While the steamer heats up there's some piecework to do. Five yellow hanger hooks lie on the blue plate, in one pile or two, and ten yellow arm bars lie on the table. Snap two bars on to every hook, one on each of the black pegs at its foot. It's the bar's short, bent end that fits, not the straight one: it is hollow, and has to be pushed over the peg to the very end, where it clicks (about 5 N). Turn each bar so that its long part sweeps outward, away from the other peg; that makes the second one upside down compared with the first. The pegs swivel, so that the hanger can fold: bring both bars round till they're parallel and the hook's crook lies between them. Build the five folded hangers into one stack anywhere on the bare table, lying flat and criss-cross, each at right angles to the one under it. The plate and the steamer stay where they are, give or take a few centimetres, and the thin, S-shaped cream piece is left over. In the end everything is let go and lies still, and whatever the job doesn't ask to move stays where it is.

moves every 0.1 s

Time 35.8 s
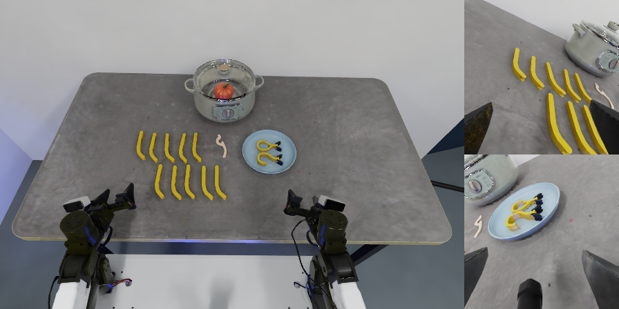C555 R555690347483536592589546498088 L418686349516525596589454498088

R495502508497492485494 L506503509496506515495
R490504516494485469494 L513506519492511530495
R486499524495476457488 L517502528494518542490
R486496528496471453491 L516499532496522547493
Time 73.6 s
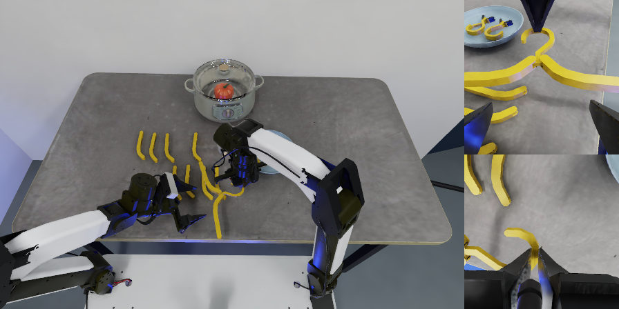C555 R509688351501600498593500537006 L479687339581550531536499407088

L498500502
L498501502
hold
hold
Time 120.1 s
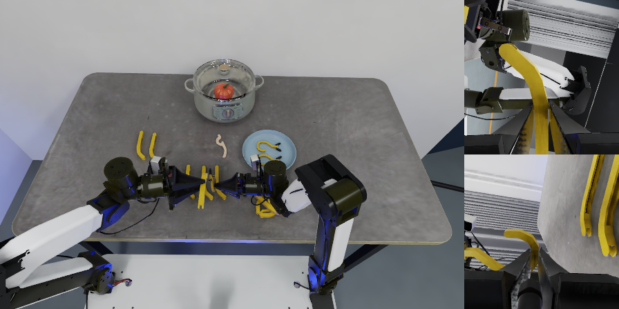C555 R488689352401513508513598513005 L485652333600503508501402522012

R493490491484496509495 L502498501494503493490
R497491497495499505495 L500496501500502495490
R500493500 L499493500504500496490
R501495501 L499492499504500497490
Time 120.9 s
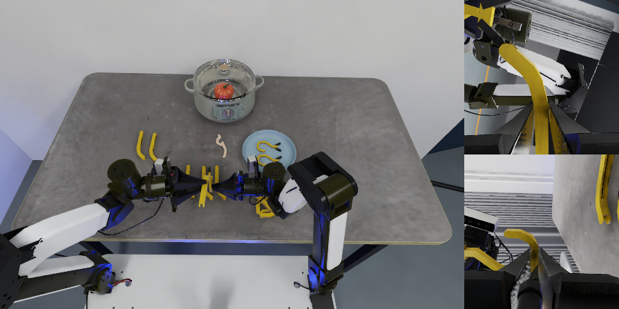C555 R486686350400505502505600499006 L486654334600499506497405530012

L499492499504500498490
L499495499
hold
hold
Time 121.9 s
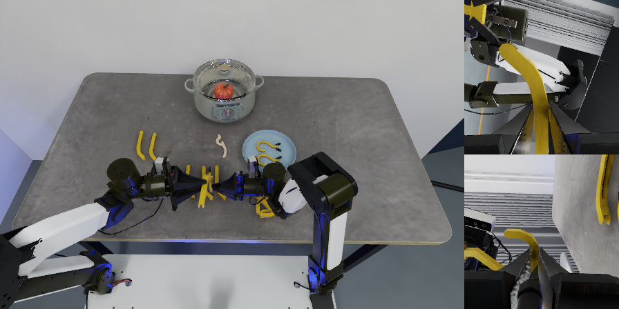C555 R486686350400505503505600499006 L486653334600499504498404528012

L501506503
L501507504
L500507503
L500506502
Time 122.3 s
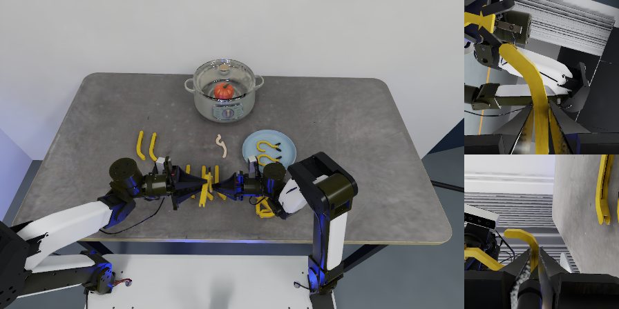C555 R486686350400505503505600499006 L486655335600499504498404528012

L500506502
L500507502
L501510503
L501510504
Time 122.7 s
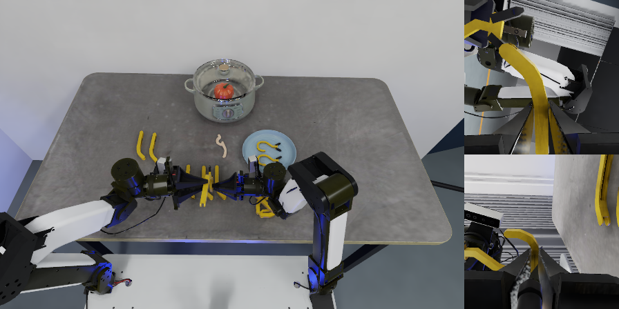C555 R486686350400505504505600499006 L486657336600499504498404528012

L500510505
L500510504
L500510505
L501512505
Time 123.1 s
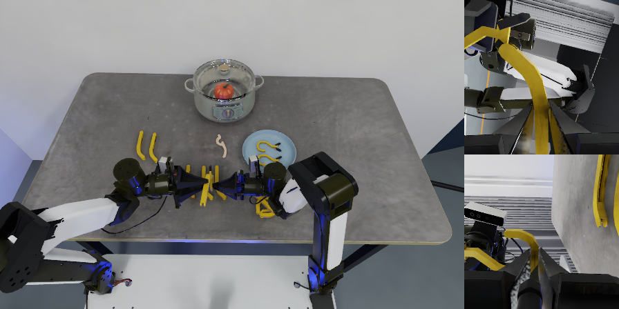C555 R487687351400506505506600498006 L486659338600498503497403526012

R499499498 L501511504
R499498497 L500510503497498502490
R499497496 L500507501496498502490
R499498496 L500505500496498502490
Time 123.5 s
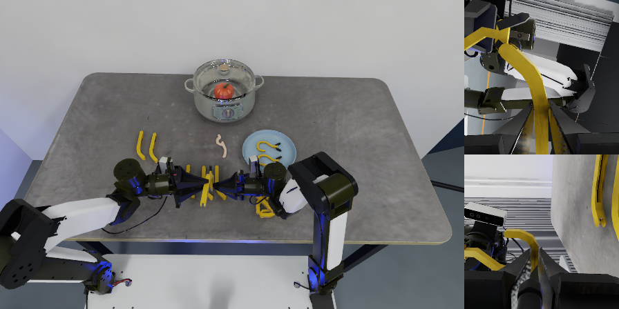C555 R487687351400506505506600498005 L486659338600497502497403525012

R499498497 L500505501496498502490
R500498498 L500506502496498502490
L500507503497498502490
L500507503497498501490
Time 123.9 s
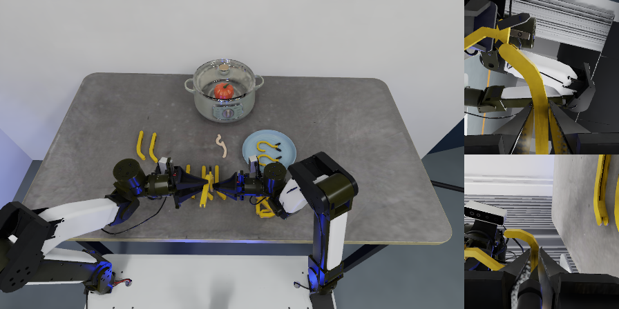C555 R486687351400505504505600498005 L486659337600498502497403525012

L500507503497498501490
L500506503496498501490
L500506503496498502490
L500506503497498502490
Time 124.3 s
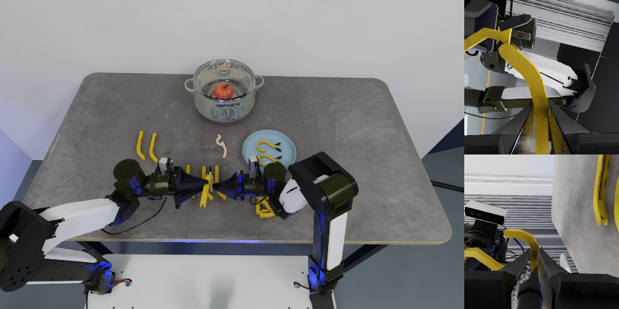C555 R486687350400506503506600498005 L486660337600498503498403526012

L500504503498498501490
L500502502
hold
hold
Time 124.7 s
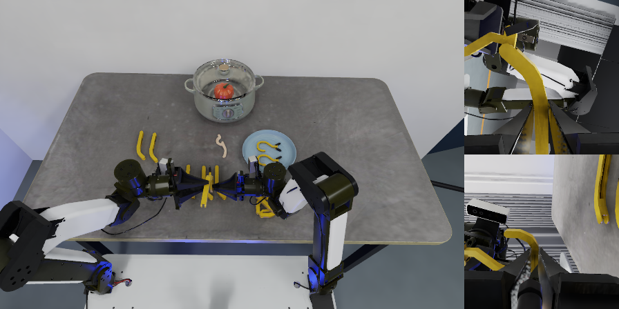C555 R486687350400506503505600498006 L486660337600499503498404527012

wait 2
L500501501500499500514
L500500501500499500513
L500500501500500500511
L500498501
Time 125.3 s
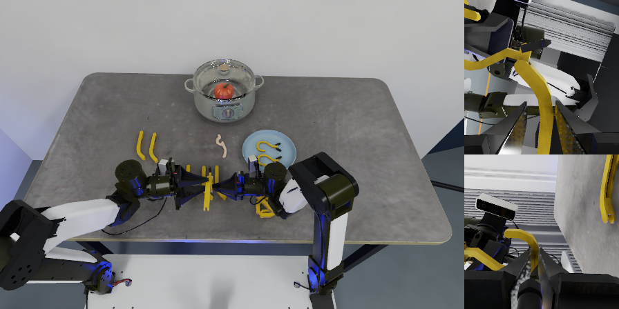C555 R486685349400504501504600501006 L486662339600500507498405530024

R500504504498502499495 L500495495502503499500
R500506506497503498495 L501494493503504499500
R500506505497503498495 L501495494502504499500
R500505503497502499495 L487500498507501501500
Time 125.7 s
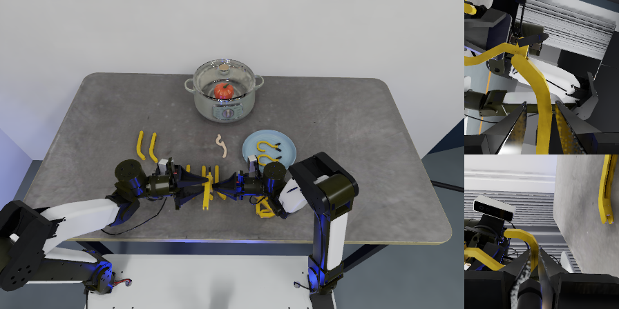C555 R486686350400505502505600500006 L485661338600500505499404528024

R501503502 L473504501513498503500
R503501503502504495495 L476513507526495511500
R505500504506507490495 L487521511535494517500
R508503506508508484495 L492525515541496523500
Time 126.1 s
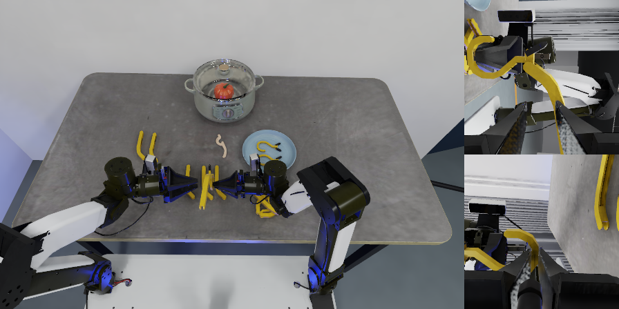C555 R487685351401509507509600503006 L479664340599508511508400503024

R509508507509508480495 L492526517544498526500
R510509507510506477495 L492526516545504529500
R510509507511504475495 L491527515544508532500
R511509506510500473495 L491527515542514534500
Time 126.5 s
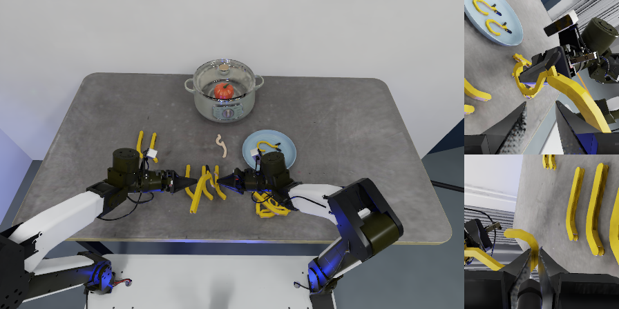C555 R491685354409536519539591515006 L475673348591536520541427446024

R511509505510498471495 L491528514541518536500
R512508504510494469495 L490528513539525536500
R512507503510491469495 L490527513536531536500
R513507503509488468495 L490526512532537535500
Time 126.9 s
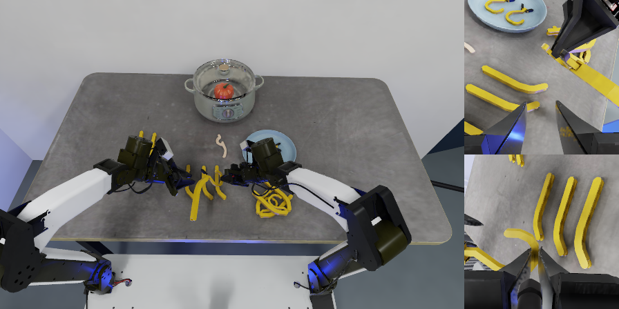C555 R494686357426565520567567530006 L472682355574565518539480410024

R514507503508485467495 L490526510530541534500
R514506502507482467495 L490525508525545532500
R515505502506479467495 L489524508522548530500
R515505501503476468495 L489523508517551527500
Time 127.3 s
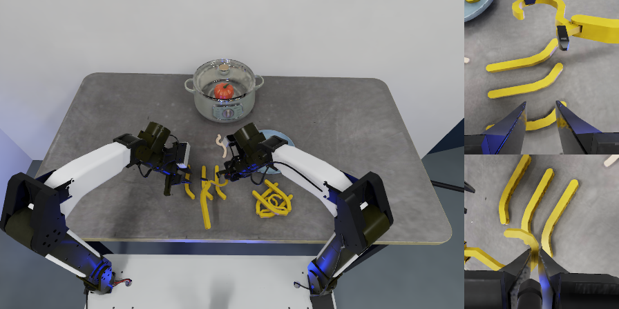C555 R497687359450586514578537549006 L470689359554584508492514401024

R515505501502475468495 L489523507513554525500
R515504501499473469495 L489522506508556522500
R515503500498472470495 L489521504504557521500
R514502499496475475495 L489520503499558517500
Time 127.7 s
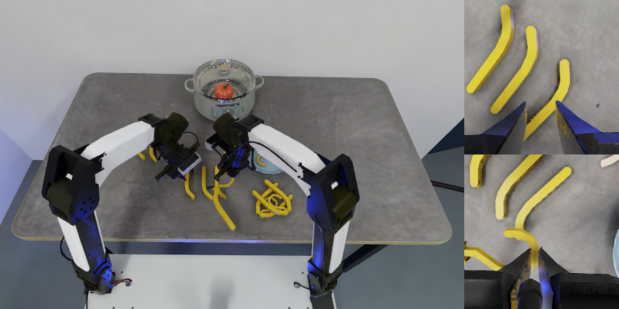C555 R501688362486599504563506577006 L468697365525596491422514439024

R514501499495478479495 L489520502495559515500
R509500498496487488495 L489518500492552512500
R506501497498494494495 L489514499490545509500
R503500496 L492508495492527506500
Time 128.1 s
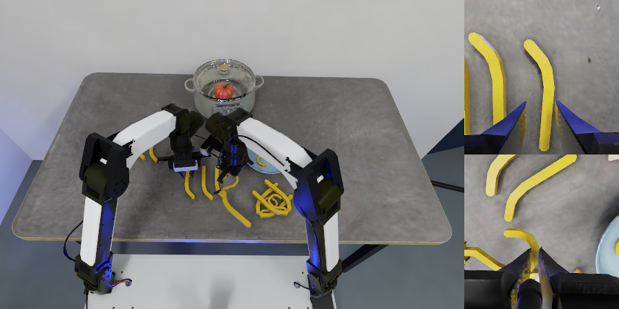C555 R503689362500600500551500586006 L466703368504597478401502490024

R501500498 L493504492494512503500
R501500498 L495500492496503502500
R501500498 L497500494497501502500
R501500498 L497500494497500502500
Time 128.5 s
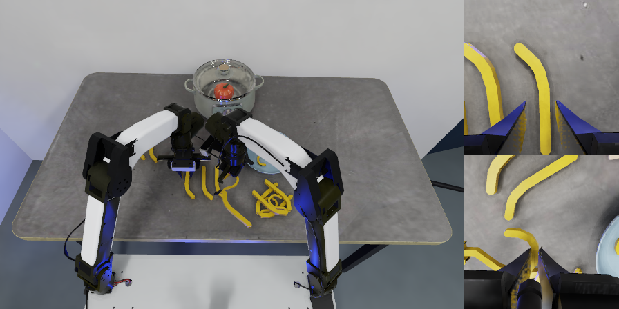C555 R503689361500600500551500586006 L465704368500597475400500500024

L497501494497500502500
L498501495
L499501497
L499501498
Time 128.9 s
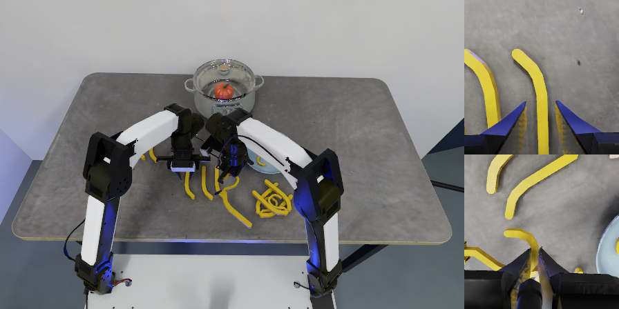C555 R503689361501600500551500586006 L464704367499596474400499500024

hold
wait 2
L500510500
L500520500
L500522501
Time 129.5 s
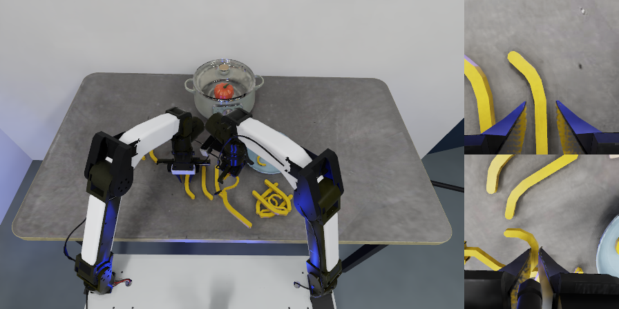C555 R503689361501600500551500586006 L464708366498596472400498500024

L501518502
L501512503
L501509503
L501504502
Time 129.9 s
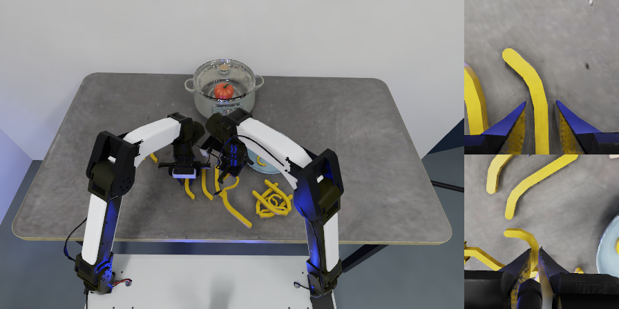C555 R503689361501600500551500586006 L464712366498596473400498500024

L501502502
hold
hold
hold
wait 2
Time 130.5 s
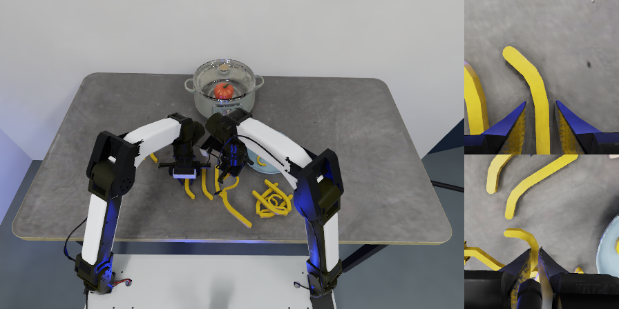C555 R503689361501600500551500586006 L464713366499596473400499500024

hold
hold
L500500500500500500476
L500500500500500500476
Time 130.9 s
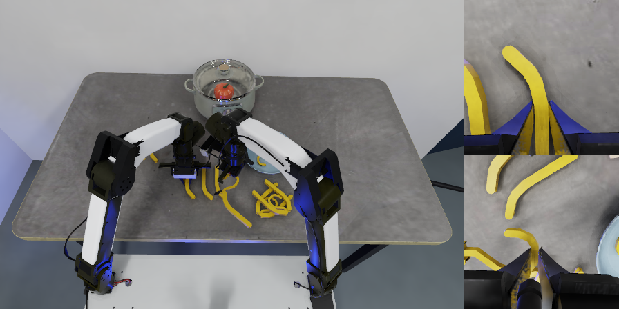C555 R503689361501600500551500586006 L464713366499596473400499500012

L499500500500500500489
L499500500500500500489
L500500500500500500489
L501479495501493500490
L501459490502487501490
L503456475504468500490
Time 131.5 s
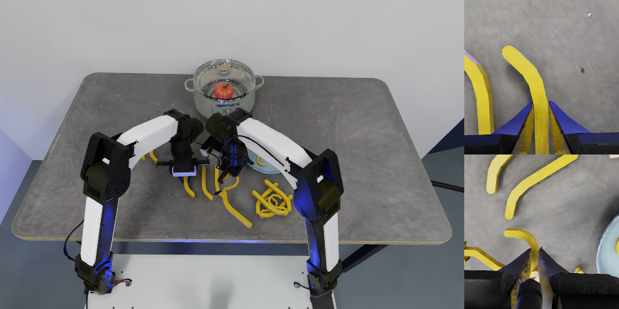C555 R503689361501600500551500586006 L464707365500597474400498494012

L506466462505452499490
L509476457503442497490
L511477460502439494490
L512477460498438492490
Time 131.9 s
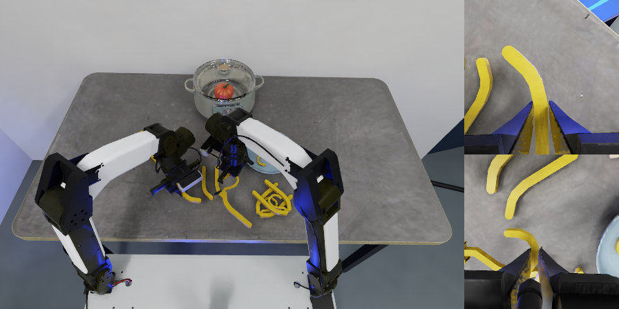C555 R503689361501600500551500586006 L465696347514598485429500430012

L513476460495439490490
L518482477495456491490
L523487494496473493490
L520493504498487495490
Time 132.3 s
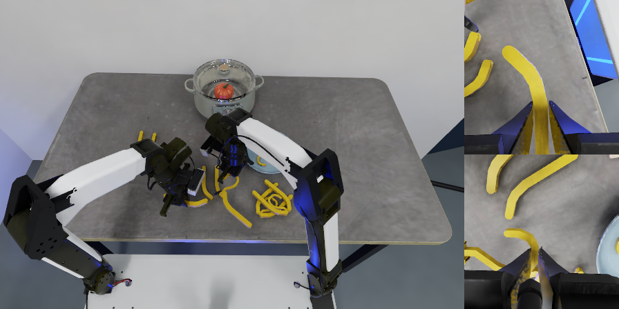C555 R503689361501600500551500586006 L469691339525596491469499405012

L515494505500494496490
L510494504501498496490
L507495503501499496490
L506495503501499497490
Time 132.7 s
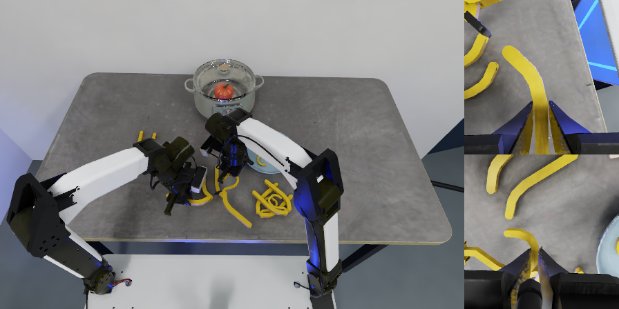C555 R503689361501600500551500586006 L471691340526596491473499404012

L506495502501500497490
L505495502501500497490
L505494502501500497490
L505495502
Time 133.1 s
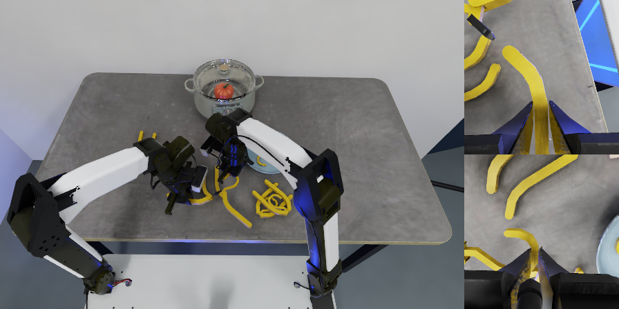C555 R503689361501600500551500586006 L471691340527596492473499404012

L503497501
L501498500
hold
hold
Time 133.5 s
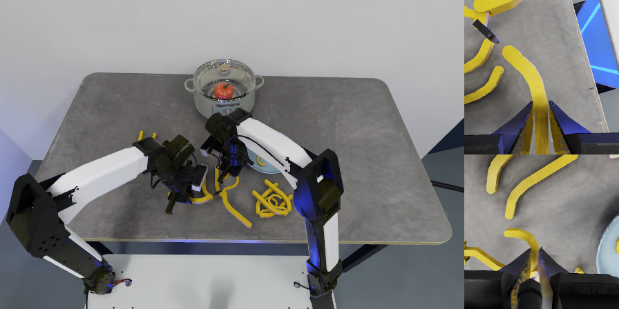C555 R503689361501600500551500586006 L472690341529595492473500404012

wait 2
L503499502
L506499504500499501490
L508500505
L507502504
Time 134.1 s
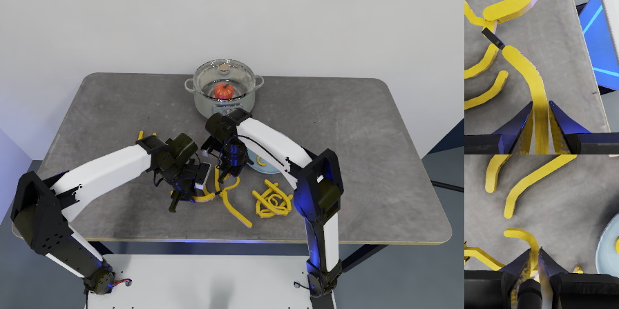C555 R504689361501600500551500586006 L475689342529595492473500404012

L505501504
L505501505
L505500505
L506500505
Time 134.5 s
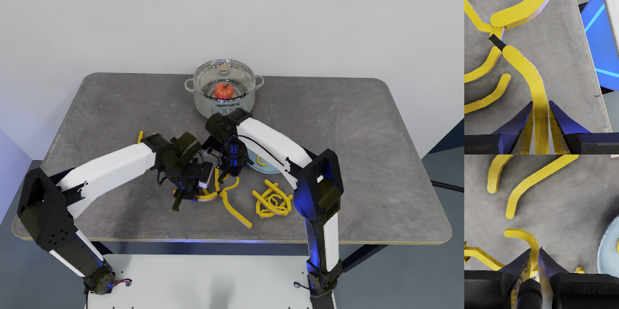C555 R503689361501600499551501586006 L476690343528596492474499404012

L507500506
L508501507
L509501507
L510501507
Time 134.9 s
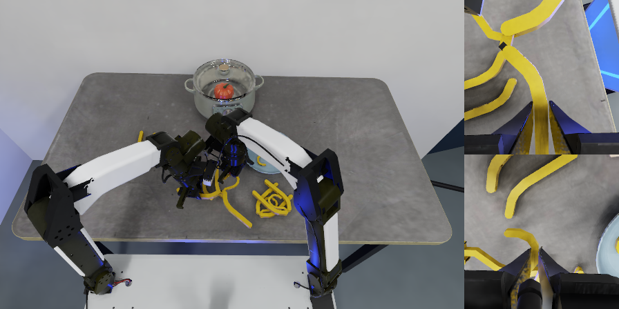C555 R504689361501600500551499586006 L479690344527596492474499403012

L510500507
R497500499 L511500507
R496500498 L509500505
R495500497 L508500505
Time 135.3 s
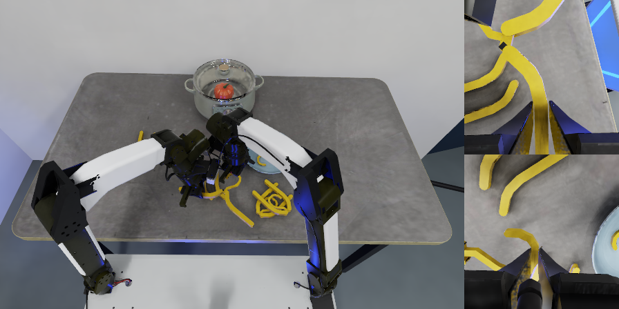C555 R505689362503600500551498586006 L480690345526596491474498404012

R494499497 L505499503502500497490
R495500497 L503499502502500497490
R495500497 L504499503502500497490
R497500499 L505499504502500497490
